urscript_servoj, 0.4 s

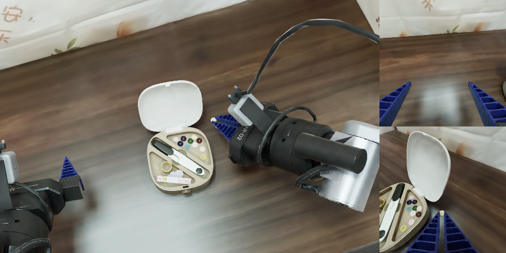R joints -22 -47 47 -98 -23 19 -70, 443 -112 55, 67 52 -53, 62 -78 1, 9. L joints 4 8 0 -120 14 53 95, 439 218 115, 81 -13 -57, -14 -99 2, 103. Camera 153 38 881, 34 -11 -94, -31 -95 0
servoj([-0.3891, -0.8270, 0.8141, -1.7090, -0.4091, 0.3255, -1.2132]) # right
rq_move(232) # right
servoj([0.0647, 0.1483, 0.0059, -2.0897, 0.2469, 0.9237, 1.6615]) # left
rq_move(0) # left

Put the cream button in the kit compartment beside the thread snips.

servoj([-0.2510, -0.6576, 0.6845, -1.9472, -0.2009, 0.7174, -1.1251]) # right
rq_move(246) # right
